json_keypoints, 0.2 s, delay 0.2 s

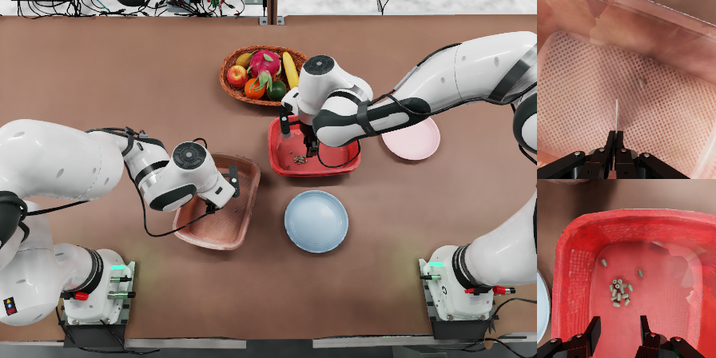R 376 -107 82, -12 -1 -99, 99 10 -12, 48. L 216 195 40, 0 0 -100, -100 -8 0, 4. Camera -89 23 1049, 35 0 -94, -1 -100 0
{"right": {"points": [389.7, -104.9, 201.2, 342.2, -110.0, 86.0, 409.0, -103.1, 78.0]}, "left": {"points": [215.8, 195.3, 160.2, 203.9, 193.8, 40.2, 228.1, 195.8, 40.2]}}

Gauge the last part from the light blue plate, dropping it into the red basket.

{"right": {"points": [378.8, -151.5, 263.2, 335.3, -156.2, 145.6, 408.2, -149.4, 141.2]}, "left": {"points": [220.4, 189.9, 141.9, 210.3, 188.8, 21.9, 230.2, 190.7, 21.9]}}
